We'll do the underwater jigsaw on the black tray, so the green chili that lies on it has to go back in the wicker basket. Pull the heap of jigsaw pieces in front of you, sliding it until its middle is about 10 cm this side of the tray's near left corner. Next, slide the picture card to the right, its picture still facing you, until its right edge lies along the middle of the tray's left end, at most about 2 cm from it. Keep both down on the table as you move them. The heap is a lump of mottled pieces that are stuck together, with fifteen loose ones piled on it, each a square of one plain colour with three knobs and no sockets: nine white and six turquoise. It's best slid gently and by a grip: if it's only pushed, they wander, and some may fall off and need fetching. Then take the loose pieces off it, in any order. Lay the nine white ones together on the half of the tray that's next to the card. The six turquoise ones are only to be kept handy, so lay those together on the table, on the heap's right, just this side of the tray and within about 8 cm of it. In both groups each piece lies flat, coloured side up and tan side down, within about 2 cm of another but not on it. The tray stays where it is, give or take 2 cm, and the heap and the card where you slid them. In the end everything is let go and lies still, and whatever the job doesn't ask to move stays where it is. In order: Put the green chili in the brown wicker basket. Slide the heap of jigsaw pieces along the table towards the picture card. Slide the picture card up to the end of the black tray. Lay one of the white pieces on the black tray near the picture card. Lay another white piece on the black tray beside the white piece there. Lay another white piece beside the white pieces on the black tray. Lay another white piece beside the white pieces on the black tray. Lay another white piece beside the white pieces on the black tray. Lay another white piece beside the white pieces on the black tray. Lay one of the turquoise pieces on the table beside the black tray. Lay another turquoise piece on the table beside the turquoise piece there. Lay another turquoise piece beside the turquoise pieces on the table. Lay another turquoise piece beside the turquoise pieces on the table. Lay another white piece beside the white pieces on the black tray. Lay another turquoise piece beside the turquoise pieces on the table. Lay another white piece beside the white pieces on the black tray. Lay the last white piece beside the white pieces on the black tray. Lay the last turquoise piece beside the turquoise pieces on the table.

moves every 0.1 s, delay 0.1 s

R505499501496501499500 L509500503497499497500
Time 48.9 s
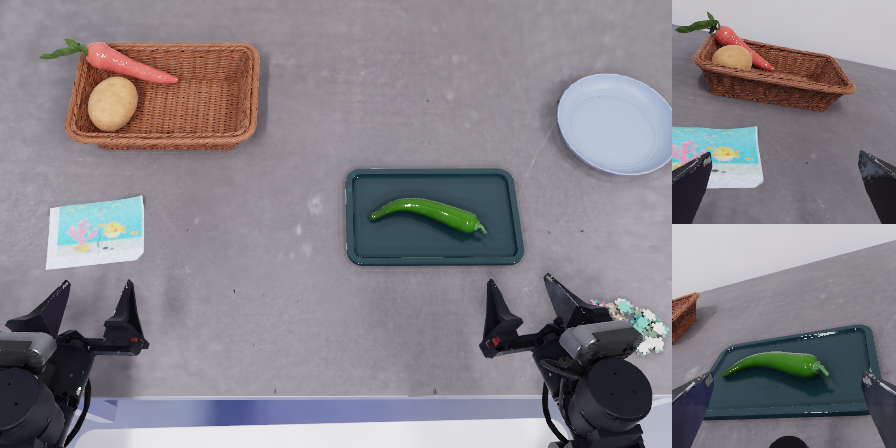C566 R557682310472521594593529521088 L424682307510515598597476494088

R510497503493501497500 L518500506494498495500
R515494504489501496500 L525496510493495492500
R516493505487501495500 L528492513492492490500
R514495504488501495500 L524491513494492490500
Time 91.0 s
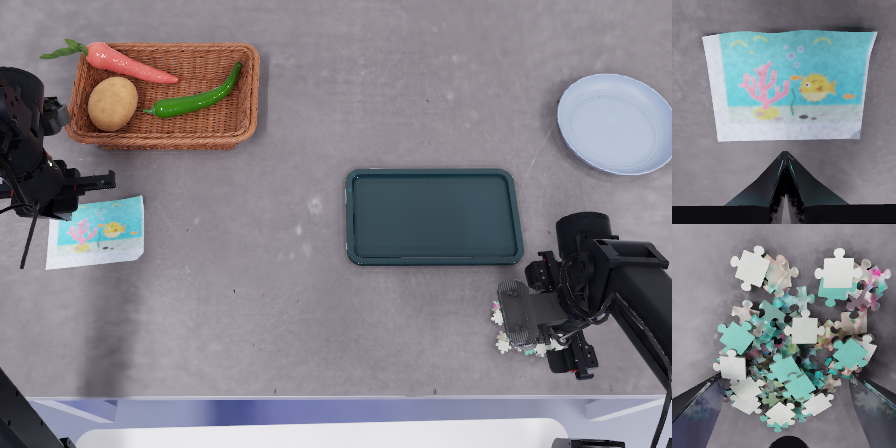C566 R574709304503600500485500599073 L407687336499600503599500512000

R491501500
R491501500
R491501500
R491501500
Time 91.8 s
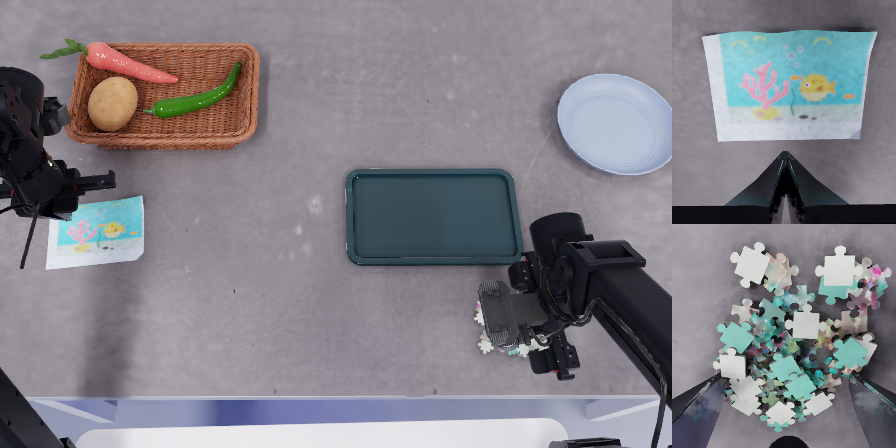C566 R568710304503600500485500599073 L407687336499600503599500512000

R492501500
R491501500
R491501500
R491501501
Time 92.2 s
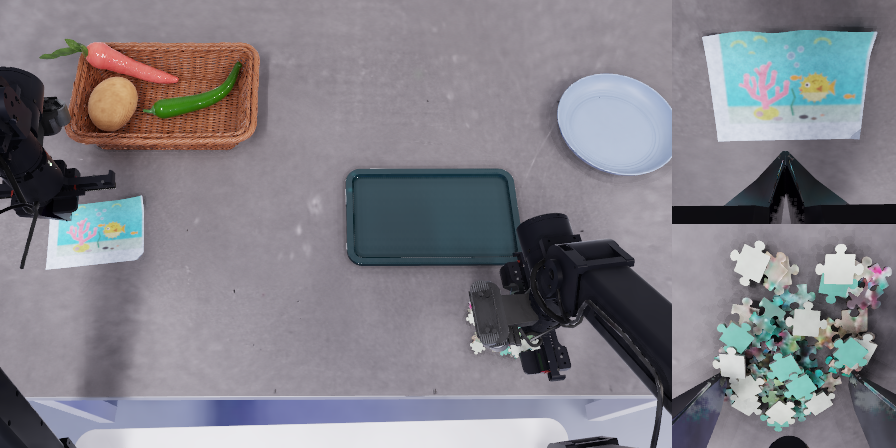C566 R565710304504600500485500599073 L407687336499600503599500512000

R491500501
R491500501
R491501500
R491501501
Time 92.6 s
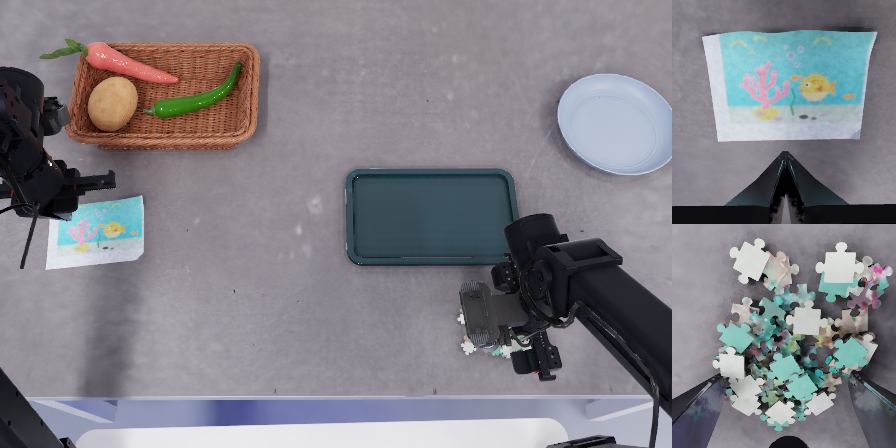C566 R562710303504600500485500599072 L407687336499600503599500512000

R491500501
R491500501
R491500501
R491500501
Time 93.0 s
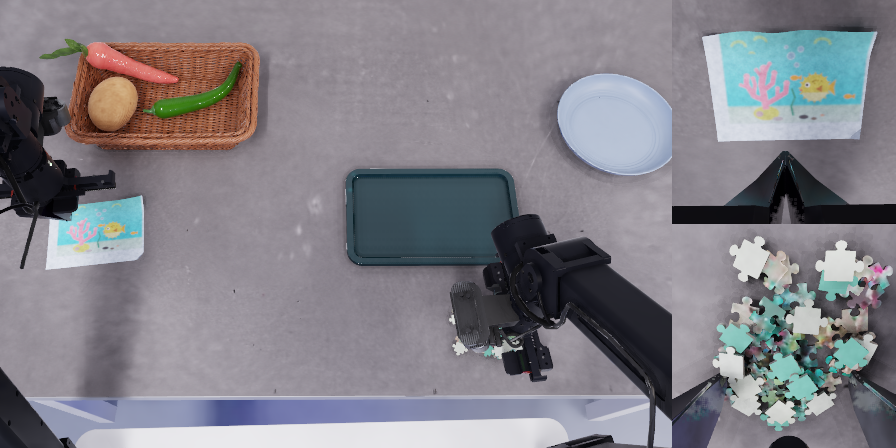C566 R560710303504600500485500599072 L407687336499600503599500512000

R491500501
R491500502
R491500502
R492500502
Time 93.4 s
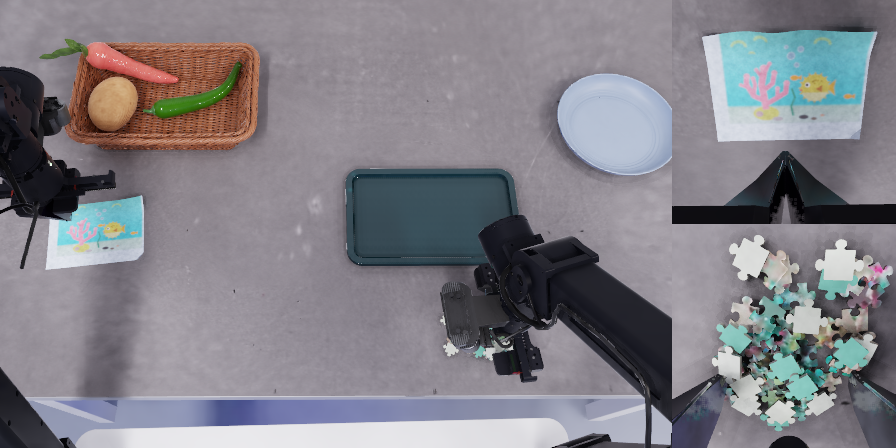C566 R556710303504600500485501599072 L407687336499600503599500512000

R492500502
R492500502
R491500502
R491500502
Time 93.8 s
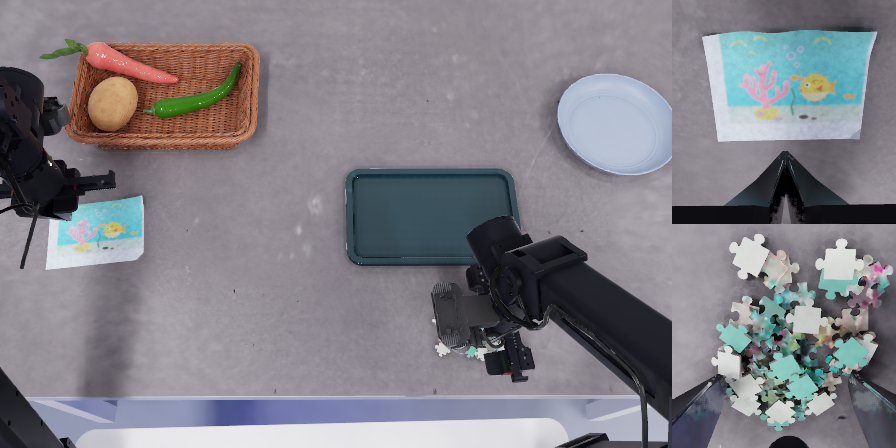C566 R554710303504600500485501599072 L407687336499600503599500512000

R491500502
R492500502
R492500503
R492500503
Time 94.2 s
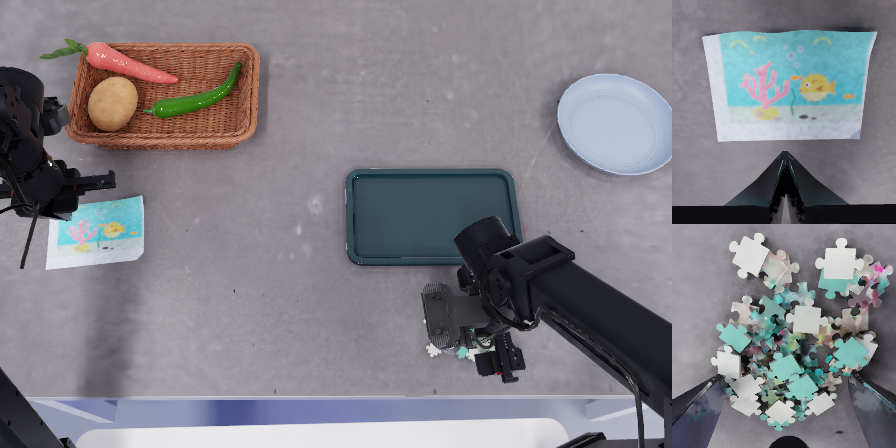C566 R551710303504600500485501599072 L407687336499600503599500512000

R491500502
R491500502
R491500503
R491500503
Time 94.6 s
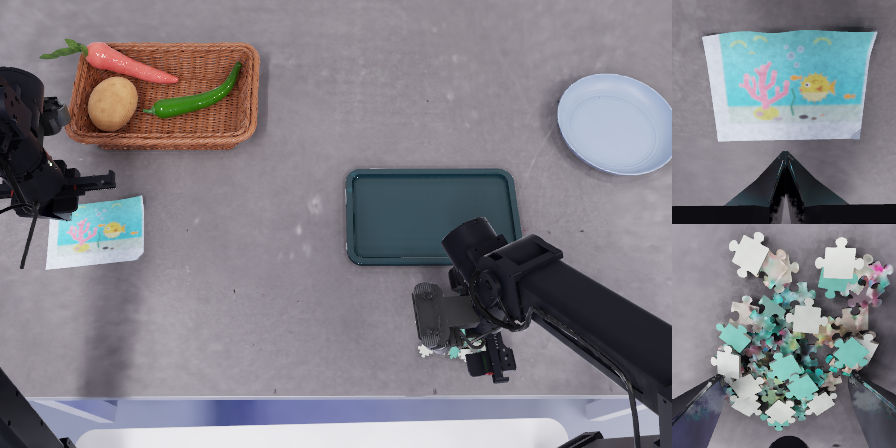C566 R547710303504600500485501599072 L407687336499600503599500512000

R491500503
R492500502
R492500502
R491501503
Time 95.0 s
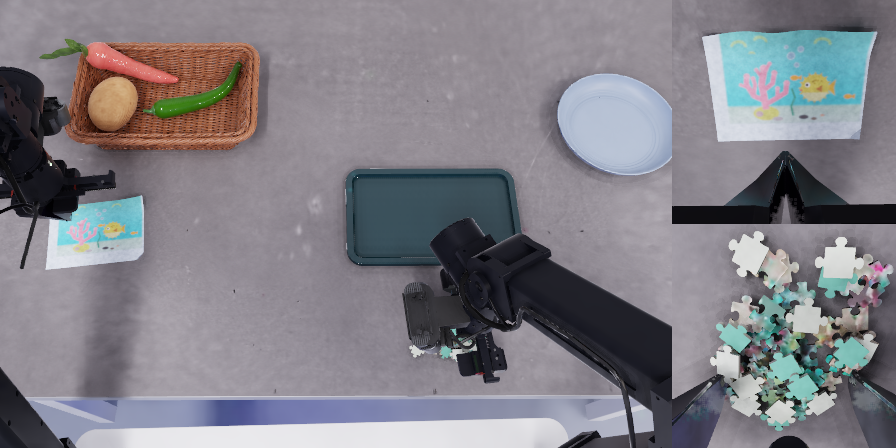C566 R545710303504600500485501599072 L407687336499600503599500512000

R494500503
R497500503
R498500502
R498500502
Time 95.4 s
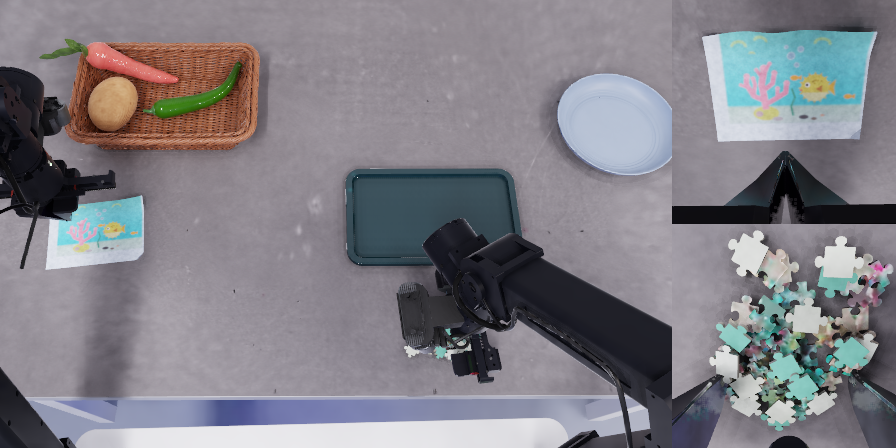C566 R543710303504600500485501599072 L407687336499600503599500512000

R498500502
R499500503
R499500502
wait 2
R497500501
R494500501
R492500501
R492500501
R492500500
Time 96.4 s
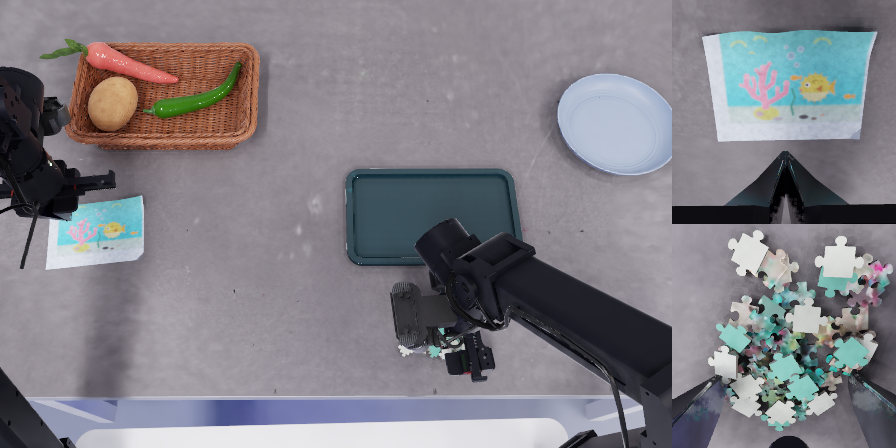C566 R541710303504600500485500599072 L407687336499600503599500512000

R492500500
R492500500
R493500500
R493500499
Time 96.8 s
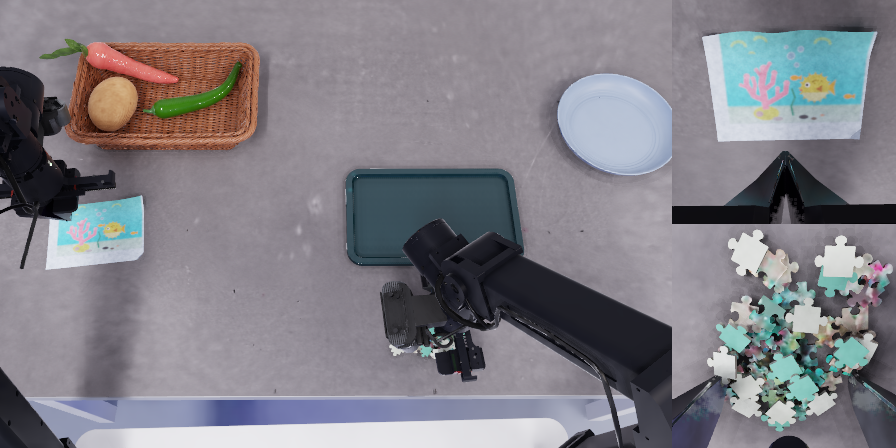C566 R538710303503600500485500599072 L407687336499600503599500512000

R493500499
R492500499
R492500500
R493500500
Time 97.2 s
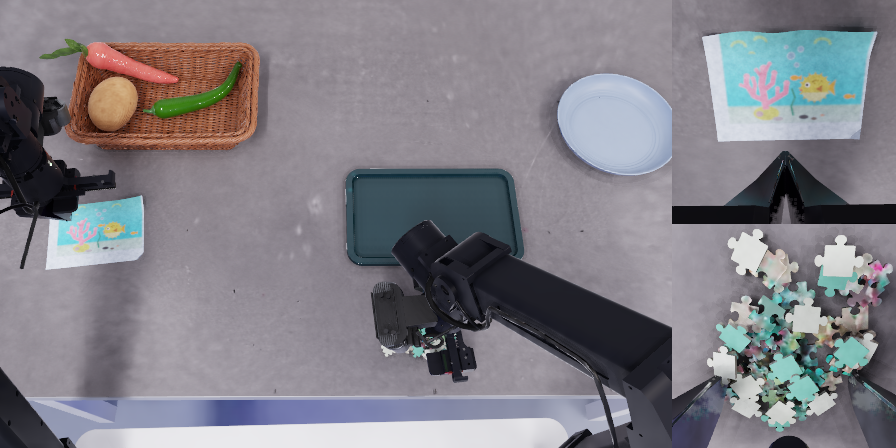C566 R535710303503600500485500599072 L407687336499600503599500512000

R493500500
R493500499
R493500499
R493500499
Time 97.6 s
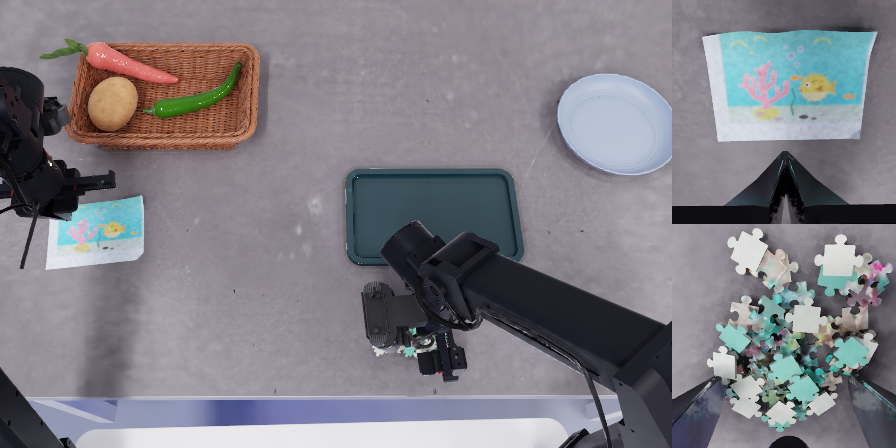C566 R532710303503600501485500599072 L407687336499600503599500512000

R493500499
R492500500
R493500500
R493500499
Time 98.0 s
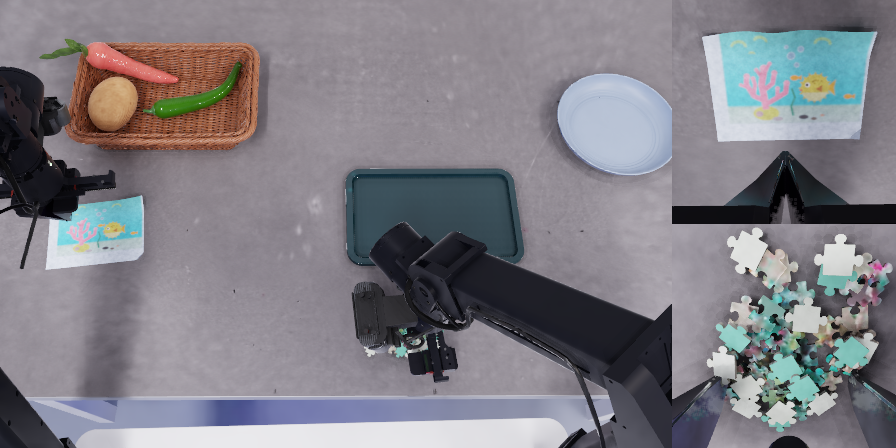C566 R529710303503600501485500599072 L407687336499600503599500512000

R493500499
R493500500
R493500500
R493500499
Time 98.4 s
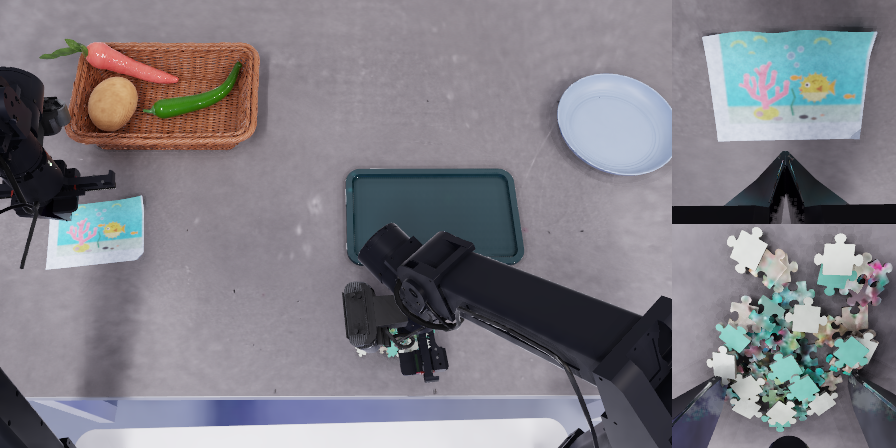C566 R526710303503600501485500599072 L407687336499600503599500512000

R493500499
R493500499
R493499500
R494500500
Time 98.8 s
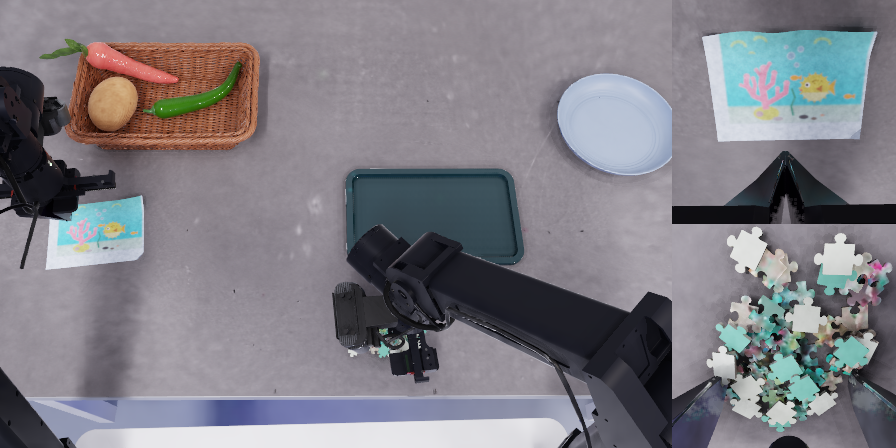C566 R523710303503600501485500599072 L407687336499600503599500512000

R494500500
R494500499
R493500499
R494500499
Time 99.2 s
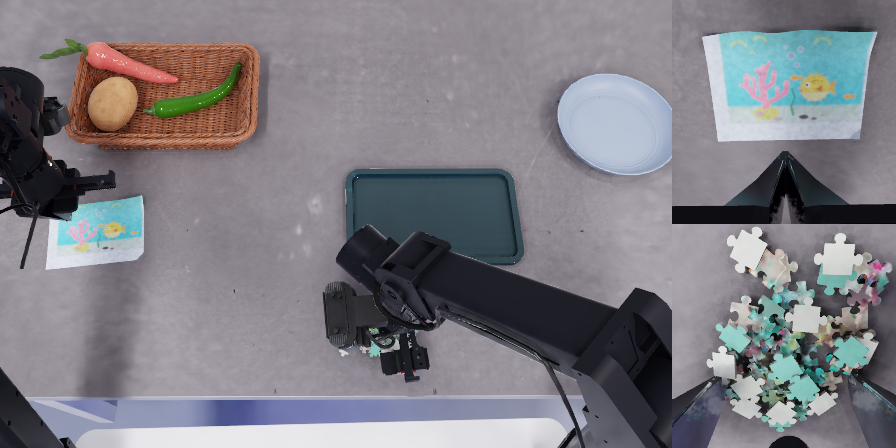C566 R520710303503600501485499599072 L407687336499600503599500512000

R494500499
R494500499
R494500499
R494499499
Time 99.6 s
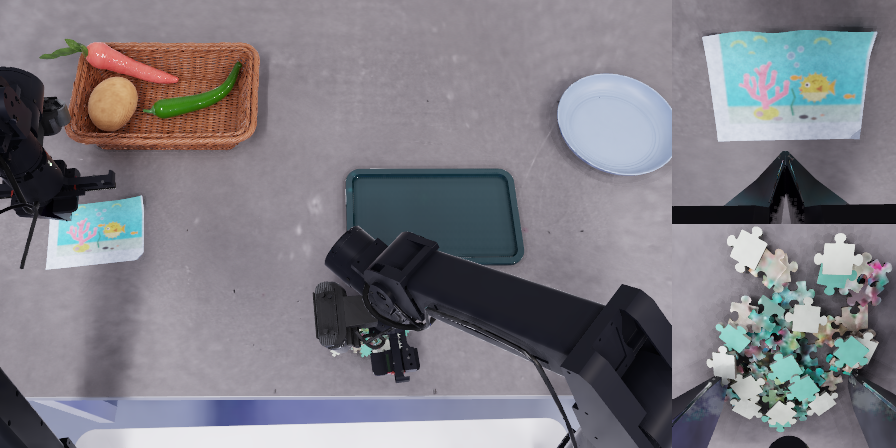C566 R517710303503600501485499599072 L407687336499600503599500512000

R494499499
R494500499
R495500499
R495500499
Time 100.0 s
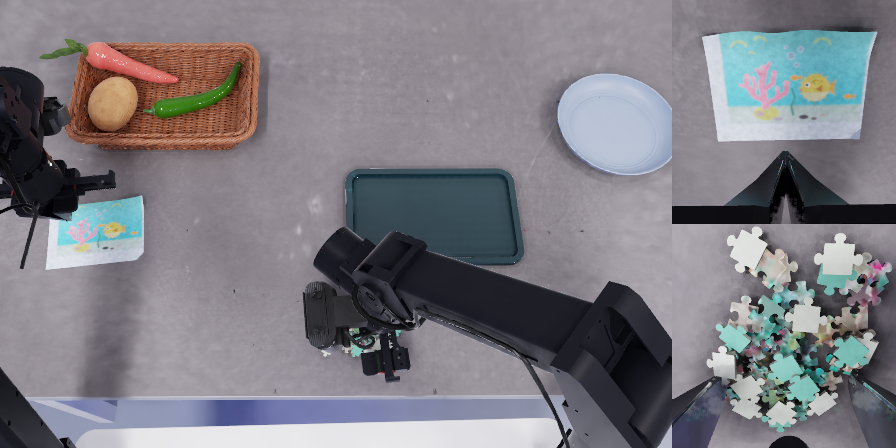C566 R513710303503600501485499599072 L407687336499600503599500512000

R494500499
R494500499
R494500499
R495500499
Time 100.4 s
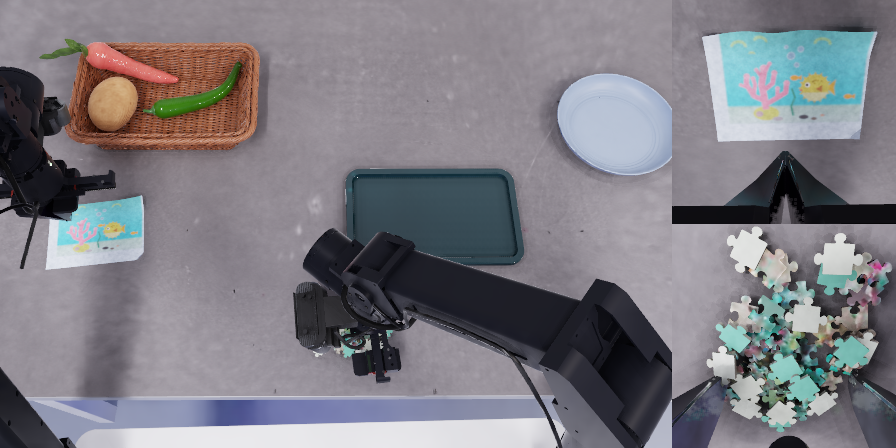C566 R511709303503600501485499599072 L407687336499600503599500512000

R495500499
R497500500
hold
R502500499
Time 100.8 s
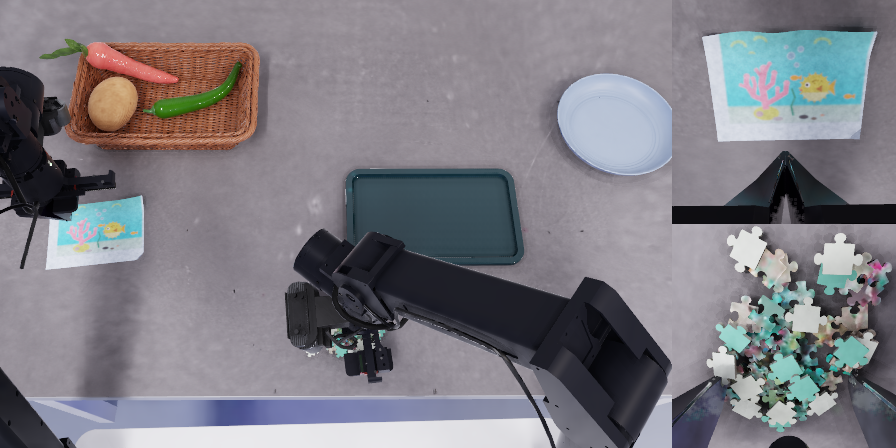C566 R509709303502600501485499599072 L407687336499600503599500512000

R502500499
R502500499
hold
hold
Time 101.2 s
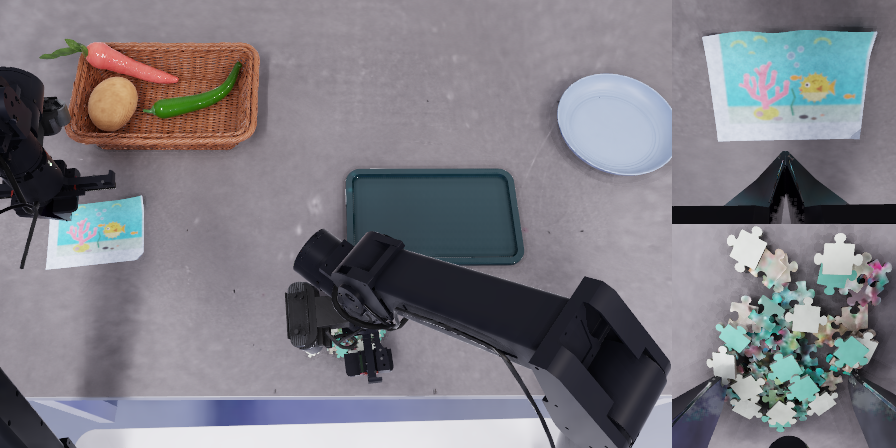C566 R509709302503600500485500599072 L407687336499600503599500512000

hold
R501501500500500500490
R501502501
R501502501500500500516
R500501500500500500516
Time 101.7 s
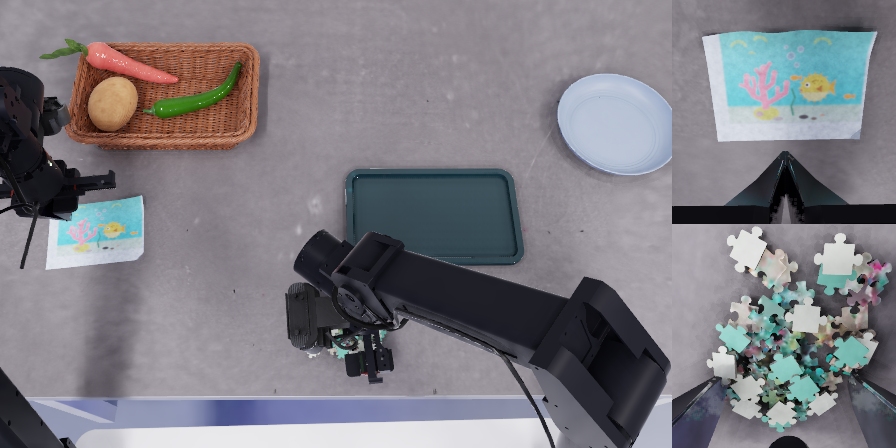C566 R509710302503600500485500599073 L407687336499600503599500512000

R500501500500500500512
hold
hold
hold
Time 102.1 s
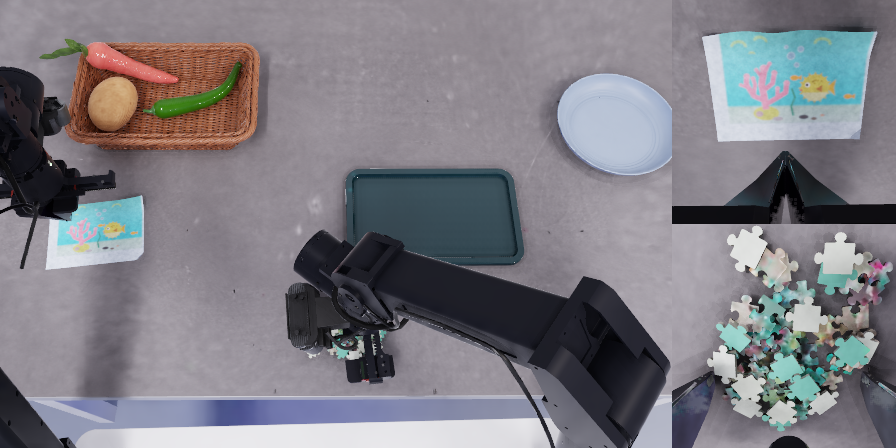C566 R509710302503600500485500599086 L407687336499600503599500512000

hold
R500494500
R500488500
R500480500
R500475500
R501473499
R501473499
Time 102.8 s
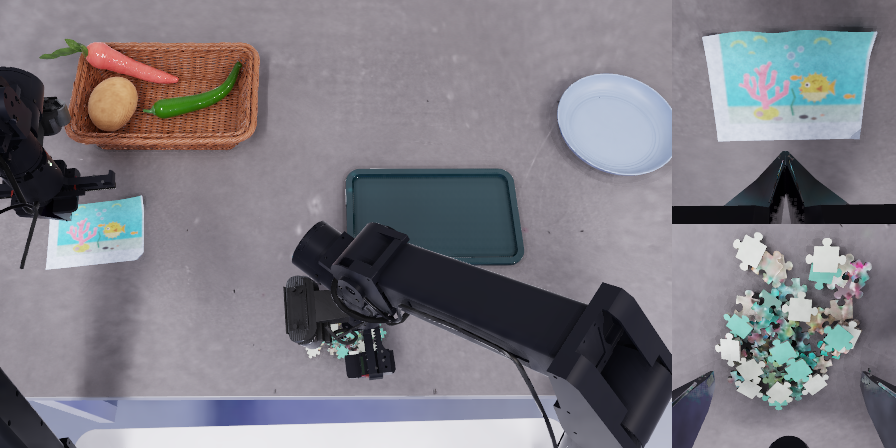C566 R509703303503600501485500599086 L407687336499600503599500512000

R502482499
R502492499
R501498499
R500498500
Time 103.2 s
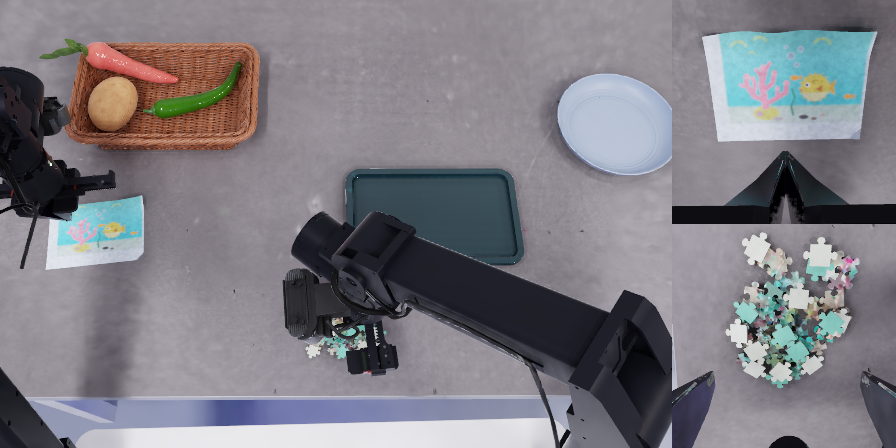C566 R509698303503600500485500599086 L407687336499600503599500512000

R500498500
R500498500
hold
hold
hold
